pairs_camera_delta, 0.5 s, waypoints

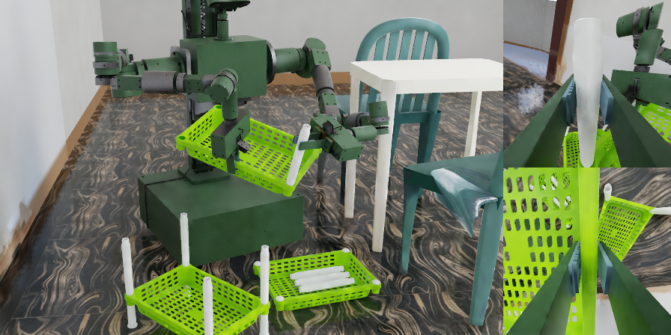R -53 -1 1672, 3 82 58, -42 53 -73, 17. L 130 -66 1541, -86 13 -50, -47 -59 66, 22. Camera 1111, 0 -94 -34

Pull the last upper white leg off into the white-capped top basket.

R: position x=+0 y=+0 z=+1 rotation rx=+0.1 ry=+0.1 rz=+0.3 grip=-17 | L: position x=+18 y=-11 z=-16 rotation rx=+8.0 ry=-6.0 rz=-0.6 grip=-22
